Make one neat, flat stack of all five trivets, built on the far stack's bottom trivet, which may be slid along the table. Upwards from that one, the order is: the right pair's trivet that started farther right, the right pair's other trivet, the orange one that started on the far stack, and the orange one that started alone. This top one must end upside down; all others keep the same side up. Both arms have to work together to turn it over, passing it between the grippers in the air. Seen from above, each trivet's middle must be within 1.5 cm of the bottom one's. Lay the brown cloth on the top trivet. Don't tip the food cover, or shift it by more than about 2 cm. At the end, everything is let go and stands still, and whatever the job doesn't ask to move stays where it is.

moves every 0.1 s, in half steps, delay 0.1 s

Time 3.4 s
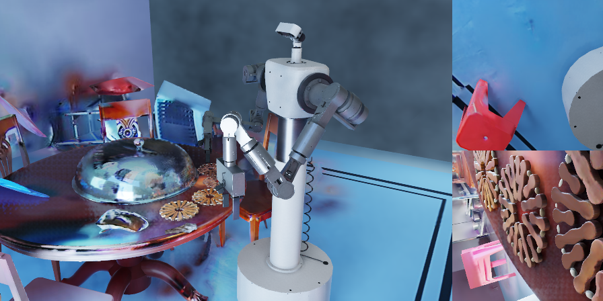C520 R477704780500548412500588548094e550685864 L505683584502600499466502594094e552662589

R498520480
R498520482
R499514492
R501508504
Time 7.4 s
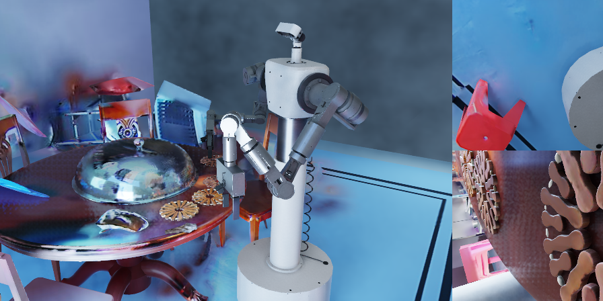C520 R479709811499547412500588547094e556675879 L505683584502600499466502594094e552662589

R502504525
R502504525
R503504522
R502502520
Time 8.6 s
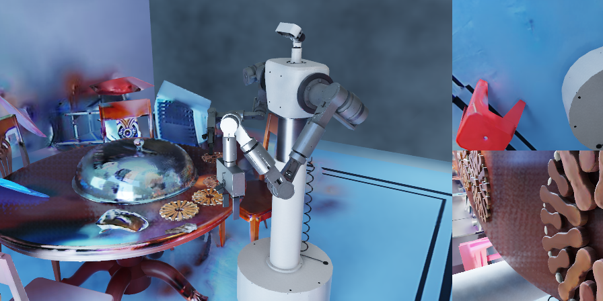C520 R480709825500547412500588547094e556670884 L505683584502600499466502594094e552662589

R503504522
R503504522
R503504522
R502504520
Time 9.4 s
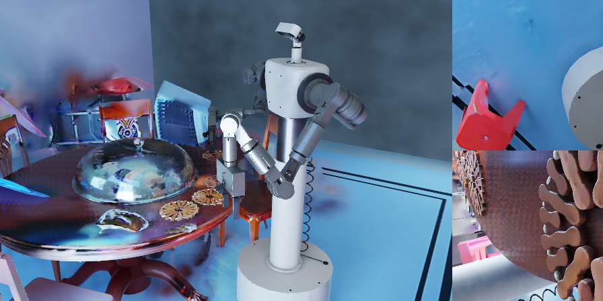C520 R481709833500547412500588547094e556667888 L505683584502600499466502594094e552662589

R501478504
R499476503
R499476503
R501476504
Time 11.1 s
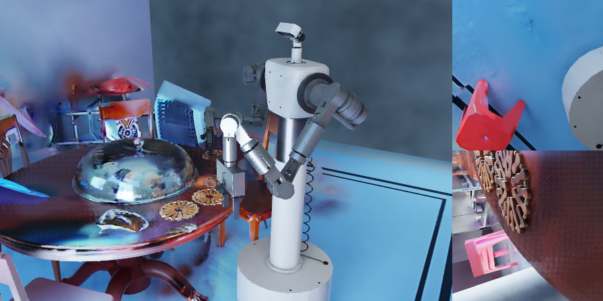C520 R480701799503546411501589546094e552680872 L505683584502600499466502594094e552662589

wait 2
R504510467502500499500e501510485
R513530388505500496500e503534444
R527530301505502496500e503556400
R535502257501502504500e502560377
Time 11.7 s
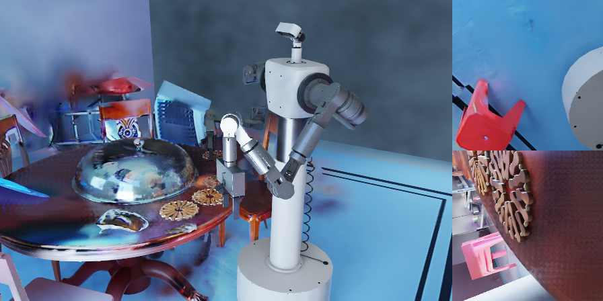C520 R483706777503550413504587550094e553684863 L505683584502600499466502594094e552662589

R535468269497502509500e497548383
R525458346494502508500e496528419
R512478439495500504500e500510468
R500496487
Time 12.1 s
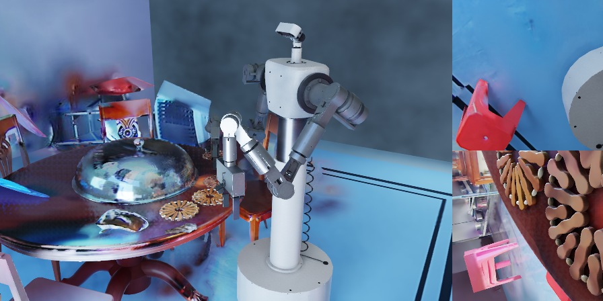C520 R488700745500547412500588547094e552692847 L505683584502600499466502594094e552662589

hold
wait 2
L495502504e500500500
L482510515505502503500e502502499
L463520529511506507500e504504501
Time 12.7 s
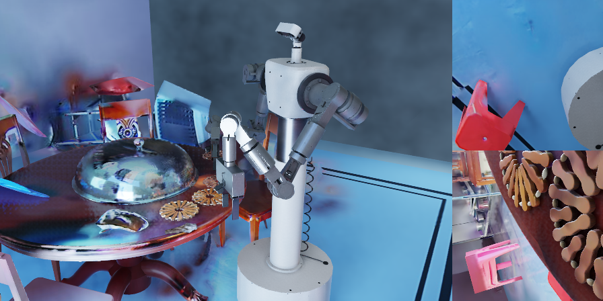C520 R488700744500547412500588547094e552692846 L503684585501600500467500594094e552662589

L447528545515508512500e505506503
L434536562519508513500e506508504
L426540577524508515500e506508504
L422540589528506516500e508510504
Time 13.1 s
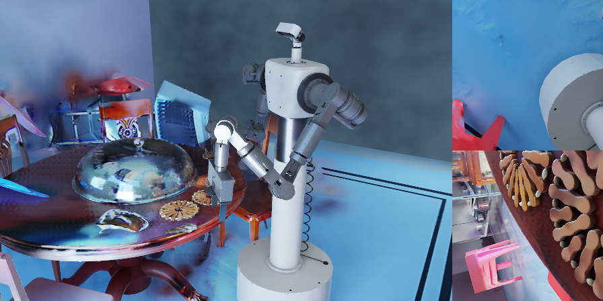C520 R488700744500547412500588547094e552692846 L491690596493599512473487595094e553663590

L421538600533504517500e508510504
L422532608537500515500e508510504
L425528611540496514500e508510504
L429520610540494514500e509510503
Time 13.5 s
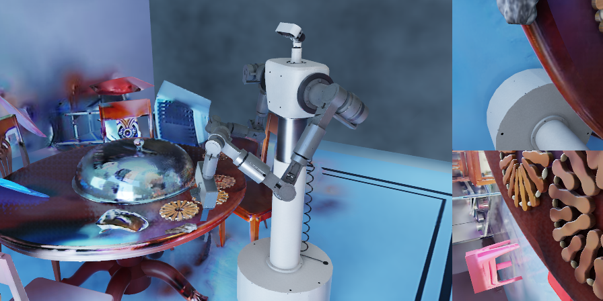C520 R488700744500547412500588547094e552692846 L472698620480589540478456587094e555665591

L434514600540492512500e508510504
L438508592539488510500e508510506
L442504578536484507500e508510506
L447502564534484506500e506508504
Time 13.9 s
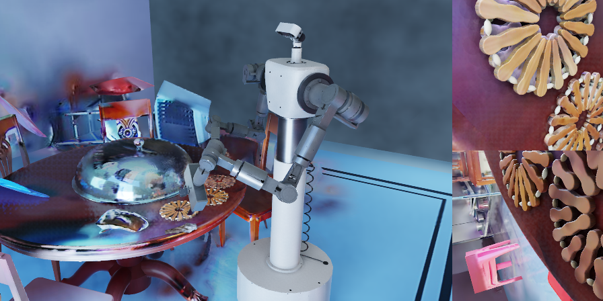C520 R488700744500547412500588547094e552692846 L460700638470575559476434571094e556667591

L455498549527486506500e505506503
L464500537522488503500e505504503
L472500524517490501500e503504503
L485498513510494499500e503502501
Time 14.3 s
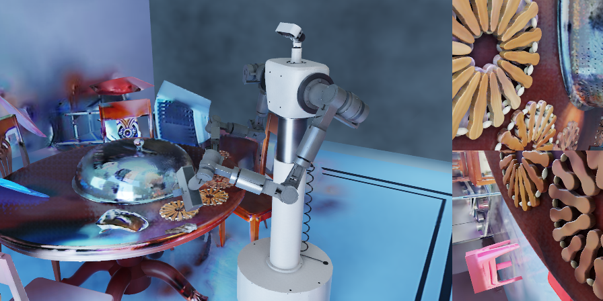C520 R488700744500547412500588547094e552692846 L450700648461561569472421555094e557668592

L496500506e502502499
hold
hold
hold
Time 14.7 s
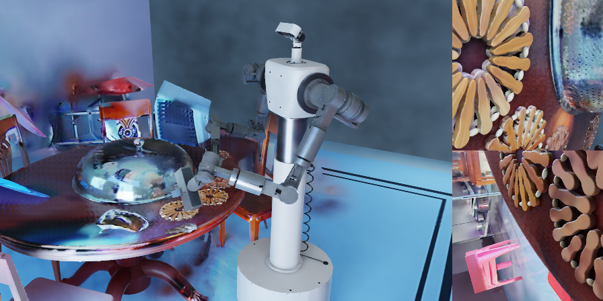C520 R488700744500547412500588547094e552692846 L449700649460559570471420552094e557669592

hold
R499506492
R497512484
R496516482
R496516482
R498514480
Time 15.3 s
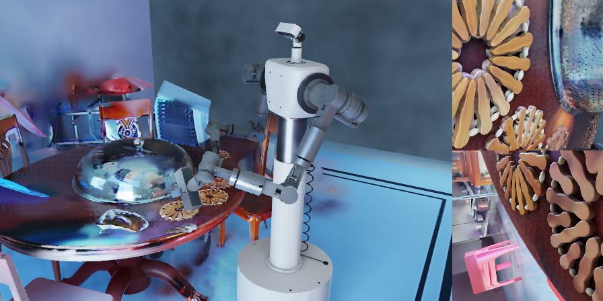C520 R487703741500547412500588547094e552693843 L449700649460559570471420552094e557669592

R498514480
R496516482
R496516482
R496516480
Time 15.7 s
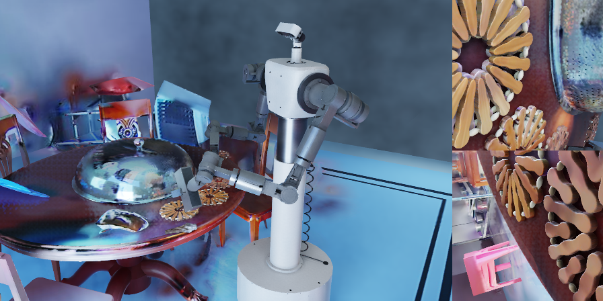C520 R487706737500547412500588547094e552693841 L449700649460559570471420552094e557669592

R498514480
R500510494
R502508506
R503506509
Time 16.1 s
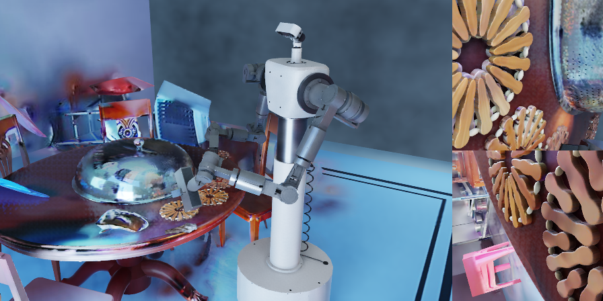C520 R486709735500547412500588547094e553694839 L449700649460559570471420552094e557669592

R503506509
R504506511
R504508511
R503506516
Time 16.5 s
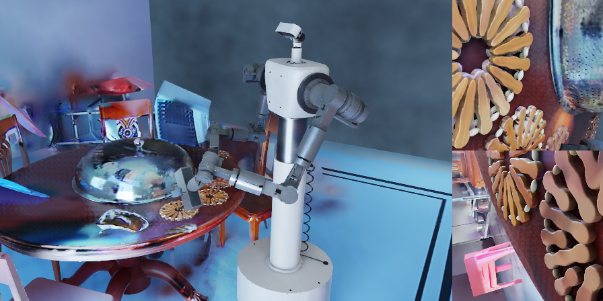C520 R486709737499546411500589546094e554693841 L449700649460559570471420552094e557669592

R505504522
R508504523
R508504523
R506504523 L492500501
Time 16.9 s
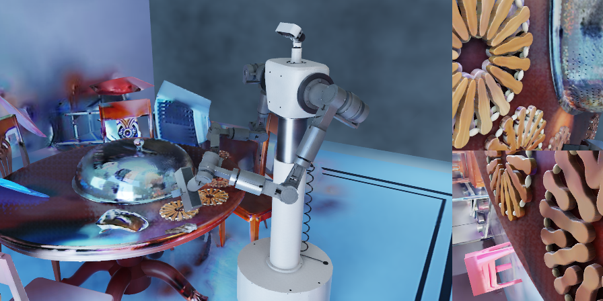C520 R487709740499546411500589546094e555692843 L449700649460559570471420552094e557668592

R506504523 L486502503
R508504523 L482502502
R508504525 L482504504
R508504523 L484502503
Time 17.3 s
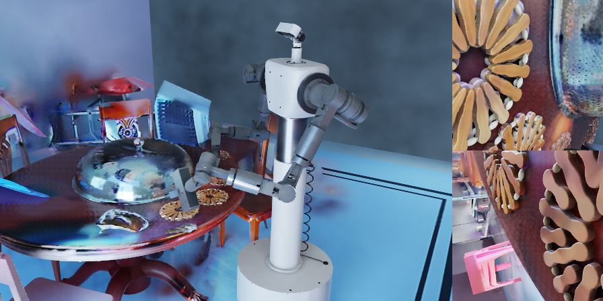C520 R489709745499546411500589546094e558691847 L446701649460559570470420551094e554667593

R508504523 L484502503
R506504523 L482502502
R506504523 L482502502
R508504523 L482502504
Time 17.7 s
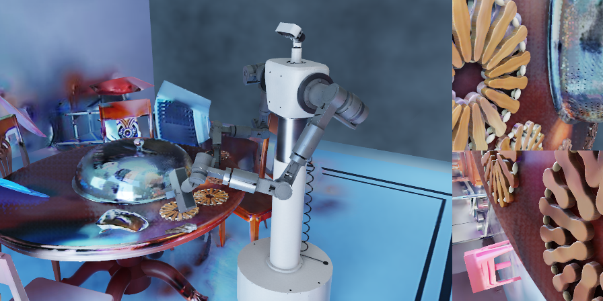C520 R490709749499546411500589546094e559690850 L443701650460559570470420551094e552665595

R508504525 L482502504
R508504523 L484502503
R506504523 L484502503
R506504523 L482504504
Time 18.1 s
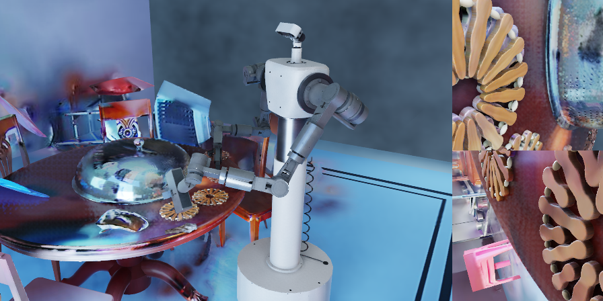C520 R491709754499546411500589546094e562688854 L439702651461560570470420551094e548663596

R506504525 L482504504
R508504525 L482502504
R508504523 L482502502
R508504523 L482502504
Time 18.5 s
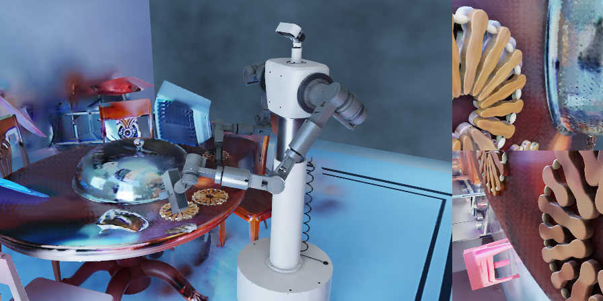C520 R492709759499546411500589546094e564687857 L436703651461560570470420552094e545660598

R508504523 L484502503
R506502523 L484502503
R506504523 L482502502
R508504523 L482502502
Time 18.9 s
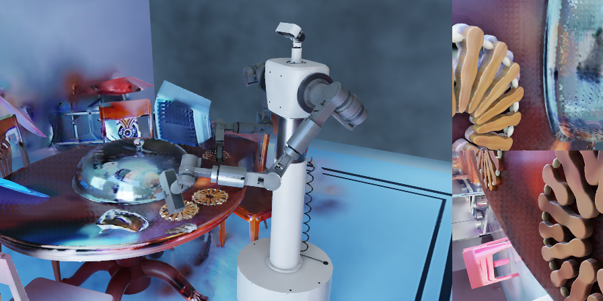C520 R493709763499546411500589546094e566685860 L432704652461560570470420552094e542658599

R508504523 L482502504
R508504523 L484502503
R506504523 L482502504
R506504523 L482502504
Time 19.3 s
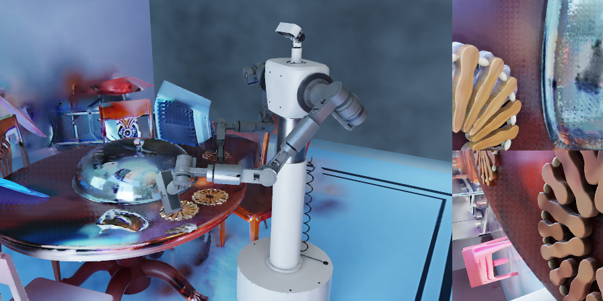C520 R495709767499546411500589546094e568683862 L429705652461560570470420552094e538654601

R508504523 L482500504
R508504523 L482502502
R508504523 L482502504
R506504525 L486504503
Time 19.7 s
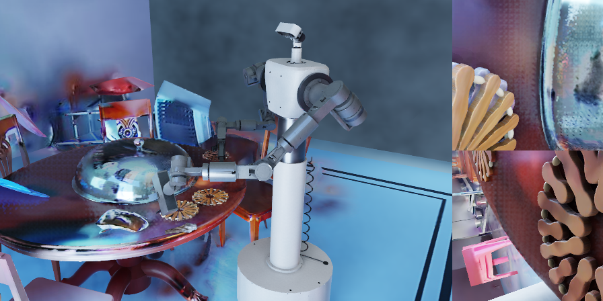C520 R496709772499546411500589546094e570681865 L425706653461560570470420552094e534650603

R508504525 L488508502
R508504523 L491512499
R506504523 L493512498e492490503
R508504523 L495514497e492488501
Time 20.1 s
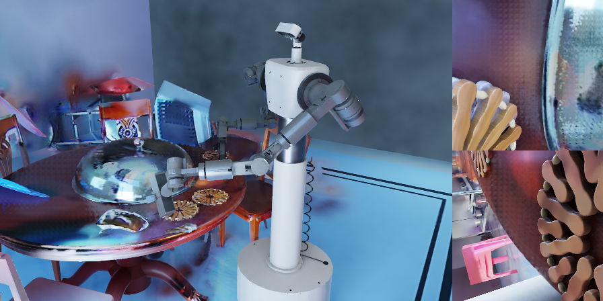C520 R497709777499546411500589546094e572679868 L423708653461559570470420552094e530645605

R508504523 L495514497e491486503
R506504523 L501508502e506508498
R508504523 L506500506e518528492
R508504523 L513502506e524536490
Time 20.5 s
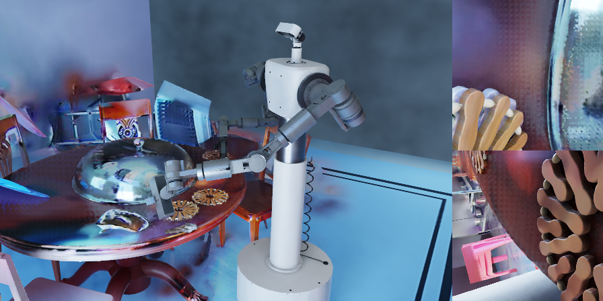C520 R499709781499546411499589546094e574677870 L423709654460559570471419551094e530644606

R508504523 L512502504e523532488
R508504525 L512502504
R506504525 L512502504
R506504523 L512502504
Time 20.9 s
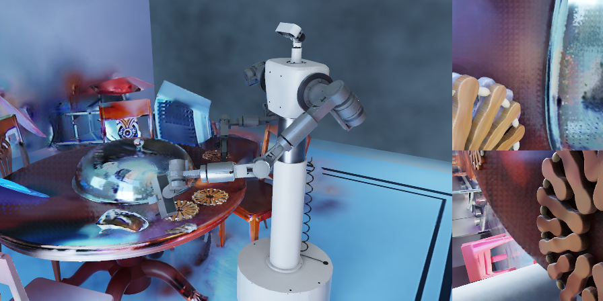C520 R500709786500546411500589546094e576675873 L425709655460559570471419551094e533649604

R508504523 L512502504
R508504523 L513504506
R508504523 L511502507
R508504523 L510502505
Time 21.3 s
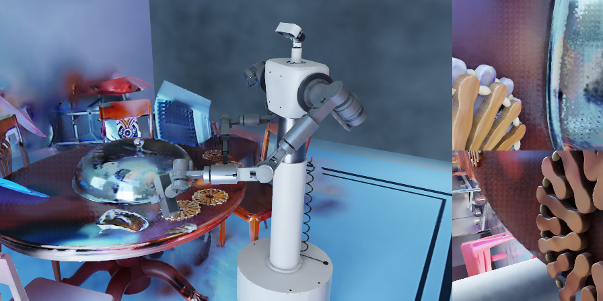C520 R501709790499546411500589546094e577673875 L427710656460559570471419551094e536653603

R508504523 L512502504
R505504515 L508502504
R502496506 L508502504
R501488502 L508500504
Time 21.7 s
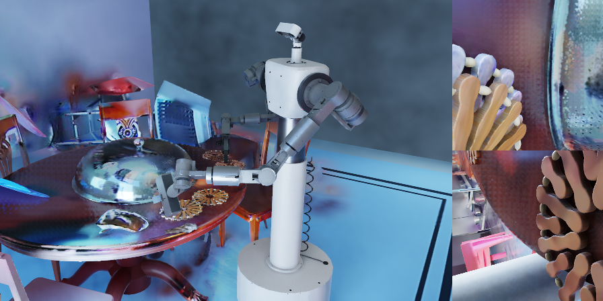C520 R502709793500546411499589546094e578671876 L429710657460559570471419551094e538655603

R501486502 L507502502
R501486502 L504502501
R499488503
R501488502
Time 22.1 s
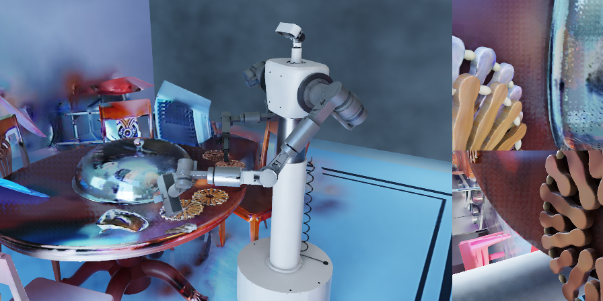C520 R502706794500547412500588547094e578670877 L430710657460559570471419551094e539656603

R501488502
R501490502
R501492502
R500492500
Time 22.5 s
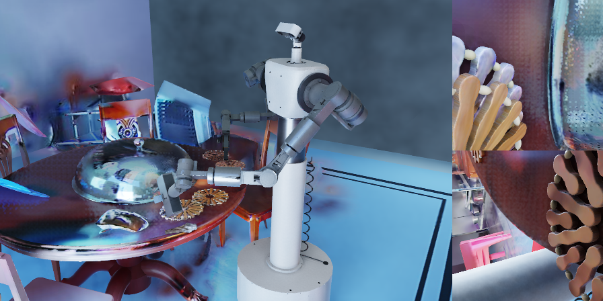C520 R502705794500547412500588547094e578670878 L430710657460559570471419551094e539657603

R500492500
R501494502
R501494502
R500494500
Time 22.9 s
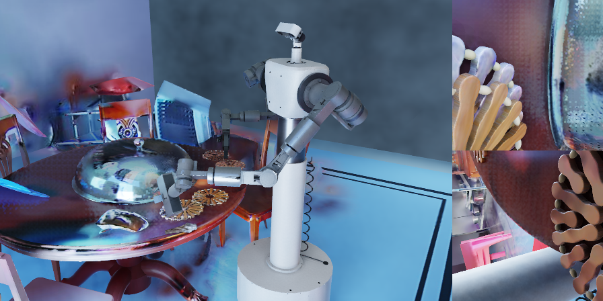C520 R502703794500547412500588547094e578669879 L430710657460559570471419551094e539657603

R500496500
R501496502
R501494502
R500494500
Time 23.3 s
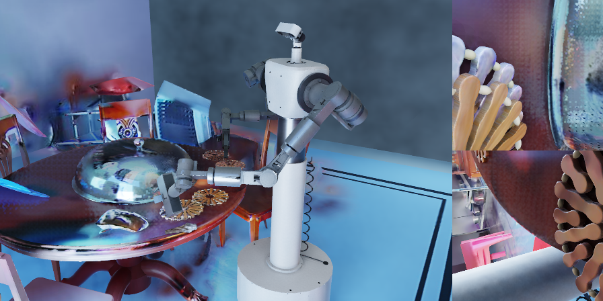C520 R502702794500547412500588547094e578669879 L430710657460559570471419551094e539657603

R500496500
R500496500
R501496502
R501496502
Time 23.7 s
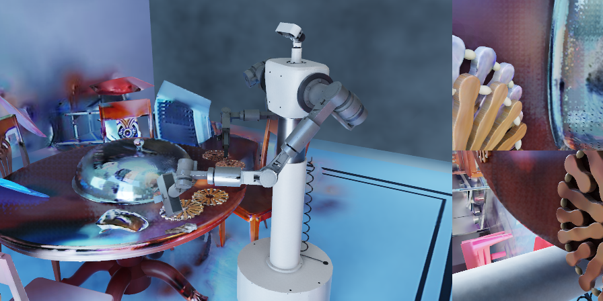C520 R502701794500547412500588547094e578669879 L430710657460559570471419551094e539657603

R500494500
R500494500
hold
hold
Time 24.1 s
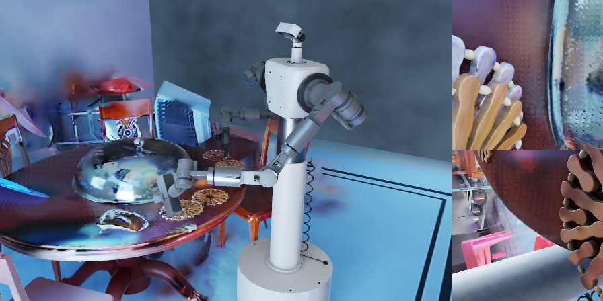C520 R502700794500547412500588547094e578670878 L430710657460559570471419551094e539657603

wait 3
R491508473498504501500e499518479
R472522404493510498500e489558428
R450522323486512496500e469598367
R438498276483510499500e449604334
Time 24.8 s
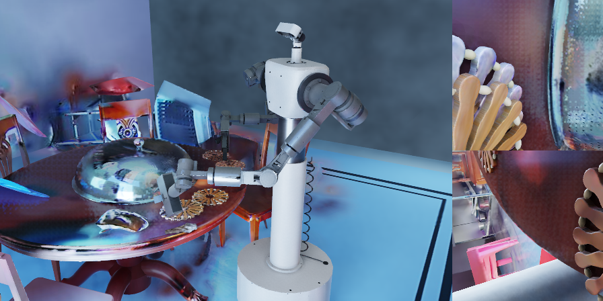C520 R499703781497544410504590544094e576675870 L430710657460559570471419551094e539657603

R442470275482508504500e445584335
R465464349487504504500e461546389
R485480435494500502500e484518453
R496494487
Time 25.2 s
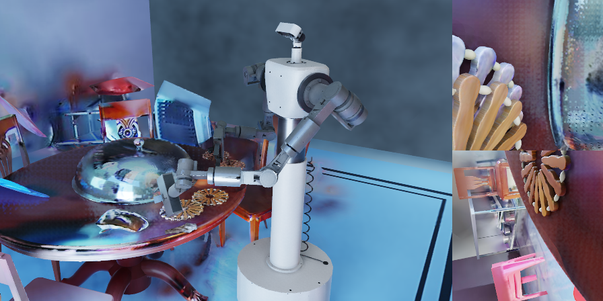C520 R489698743492535407504594534094e567691843 L430710657460559570471419551094e539657603

hold
hold
hold
R499504490e503502491
R493514466504504499500e499506471
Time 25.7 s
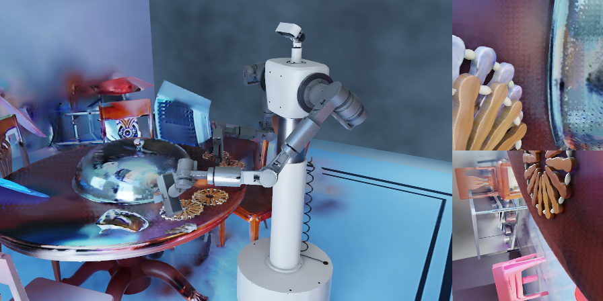C520 R489699742492535407504594535094e566692839 L430710657460559570471419551094e539657603

R485520435508508497500e493512446
R476520409511510496500e482516422
R471514394511512496500e476516407
R469502388510512499500e476510403
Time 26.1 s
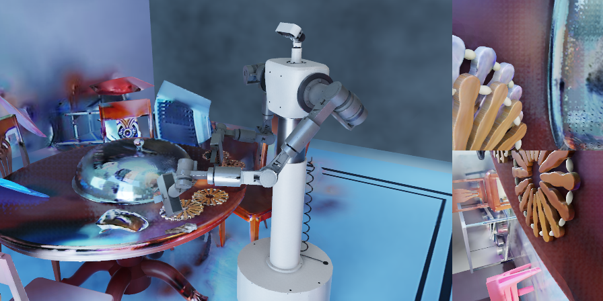C520 R485703728487542410510591541094e564694829 L430710657460559570471419551094e539657603

R470490390509512503500e477506404
R472480402506512506500e479500416
R479478425504510505500e484498434
R487484454503506503500e488498458
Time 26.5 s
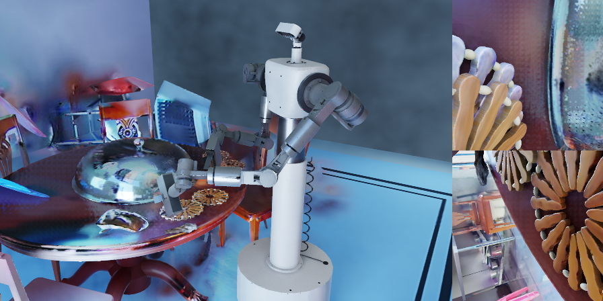C520 R479702707478547414512588545094e559695812 L430710657460559570471419551094e539657603

R494492481e494498481
R499498496
hold
hold
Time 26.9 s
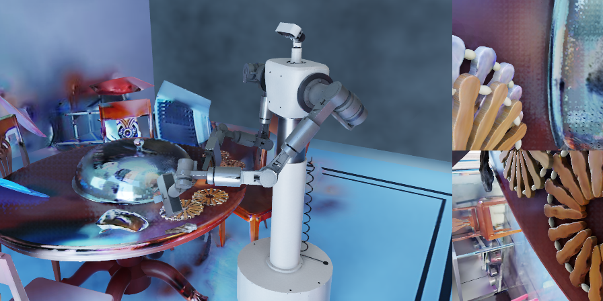C520 R478700703476547415512588546094e558694807 L430710657460559570471419551094e539657603

hold
R497506492
R494514483
R495516478
R496516480
R496516480
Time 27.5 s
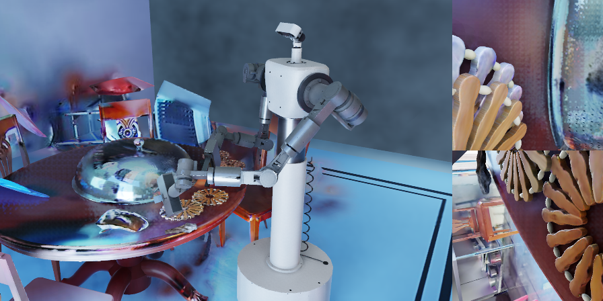C520 R477703700476547415512588546094e558694805 L430710657460559570471419551094e539657603

R496516480
R495516478
R495516478e485502501
R496516480e484502503
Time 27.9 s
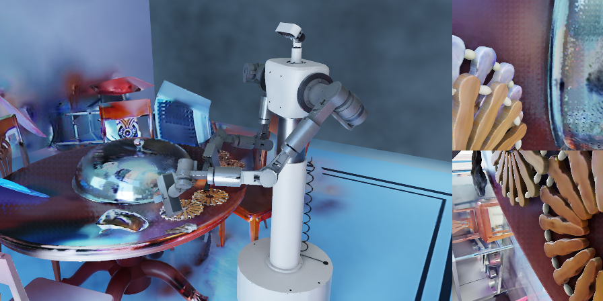C520 R476707695476547415512588546094e557694803 L430710657460559570471419551094e539657603

R494516481
R499510492
R504506505
R505506509
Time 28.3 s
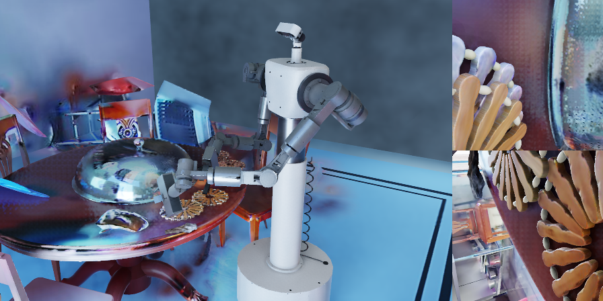C520 R475709693476547415512588546094e556694803 L430710657460559570471419551094e539657603

R507508508
R507506508
R505508509
R509506514500496500500e497504522
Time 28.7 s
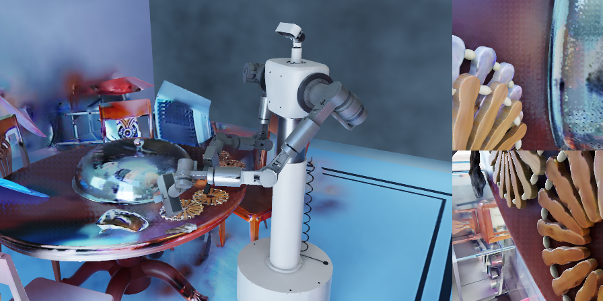C520 R476709695475546415512589544094e557695806 L430710657460559570471419551094e539657602

R513504519e494504527
R515504520502494499500 L508498506
R515504520502494499500 L518496511
R514506523502494499500 L523500511
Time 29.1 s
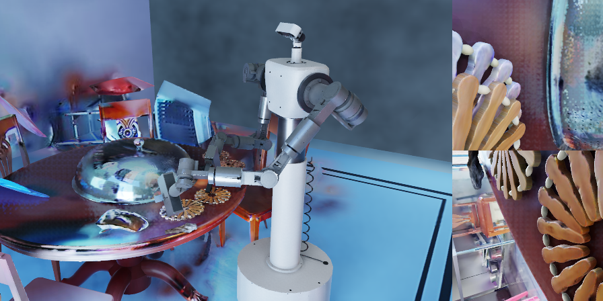C520 R479709698479546414510589545094e557695811 L431709658460559570471419551094e541659602

R515504520 L523502511
R515504520500496500500 L523502513
R515504520500494500500 L523502511
R513506521 L523502511
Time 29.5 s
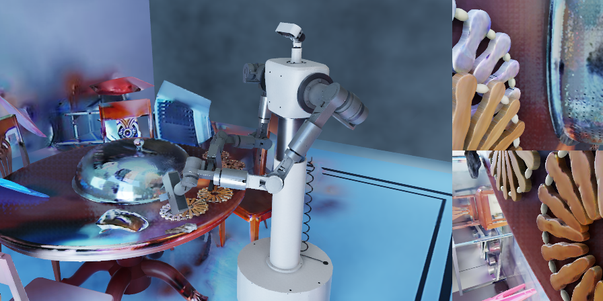C520 R482709702482546413509589545094e557695815 L436709661460559570471419551094e546663601

R514506523503496501500 L523502511
R516506522503494501500 L523502511
R513504521 L523502511
R513504521500496500500 L523502513
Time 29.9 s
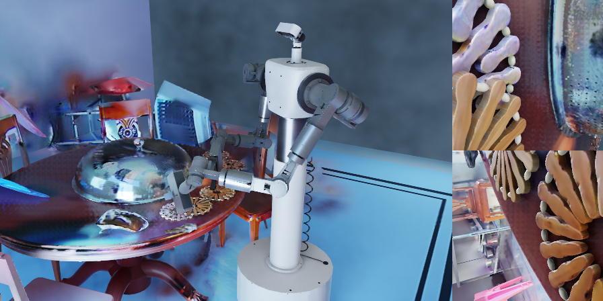C520 R484709706484546413507589545094e558695819 L440709663460559570471419551094e550667601

R515506520502494499500 L521502512
R516506522 L521502512
R514506523502496499500 L523502511
R513504521500494500500 L523502511
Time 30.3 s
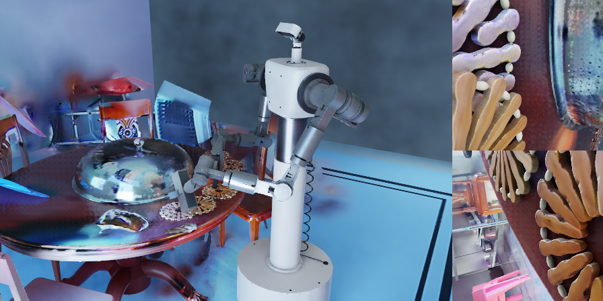C520 R487709710487546412506589546094e558695823 L445709666460559570471419551094e554671601

R513504521 L521502512
R513504521502496499500 L523502513
R515506520 L523500513
R516506522503496501500 L523502511
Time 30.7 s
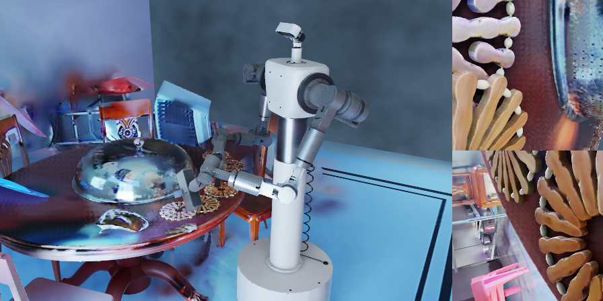C520 R490709714490546412505589546094e559695828 L450709669460559570471419551094e558674601

R516504522500494500500 L521502512
R513504521 L521500512
R513504521502496499500 L523500513
R515504520503494501500 L523502513
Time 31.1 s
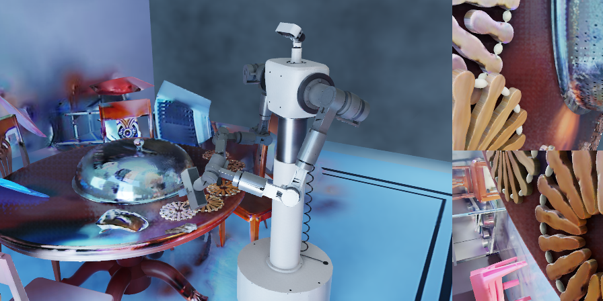C520 R493709718493546411503589546094e560694831 L454709671460559570471419551094e561676601

R515504520 L523502511
R515506520502496499500 L523500511
R514506523502494499500 L523502511
R514504523 L521502512
